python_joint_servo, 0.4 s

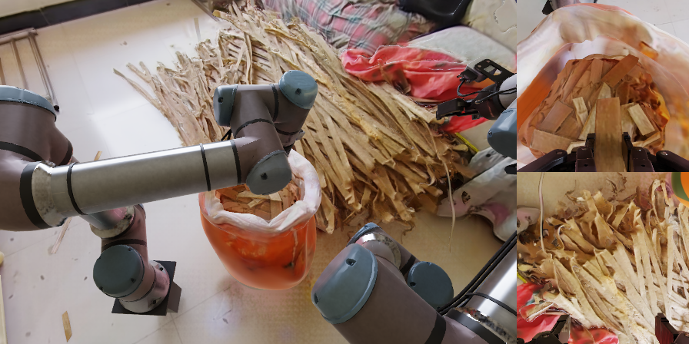R joints 46 -127 110 -95 -69 -42, 379 -442 745, 51 1 -86, -4 100 -1, 88. L joints 18 -93 97 -83 -90 -1, 254 36 600, -6 17 -98, 94 34 0, 30. Camera -150 50 1265, 53 0 -85, 5 -100 2
right.servo_j([0.796, -2.214, 1.919, -1.662, -1.208, -0.732])
right.gripper.move(0.088)
left.servo_j([0.309, -1.631, 1.697, -1.450, -1.573, -0.025])
left.gripper.move(0.030)

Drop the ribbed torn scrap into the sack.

left.servo_j([0.395, -1.725, 1.594, -1.254, -1.557, 0.059])
left.gripper.move(0.044)
